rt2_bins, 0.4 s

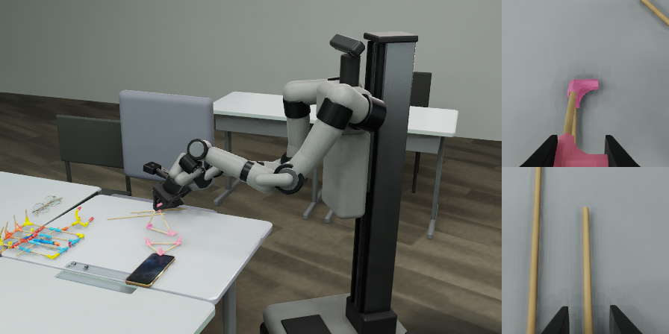R 609 -250 19, 83 -5 -55, -6 -100 0, 21. L 613 -91 89, 41 -41 -82, -71 -70 -1, 23. Base. Camera 739 1604 832, -23 -91 -34, -97 24 0

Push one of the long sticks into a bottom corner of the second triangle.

0 133 127 122 128 127 128 198 128 128 128 128 128 128 255 128 128 128
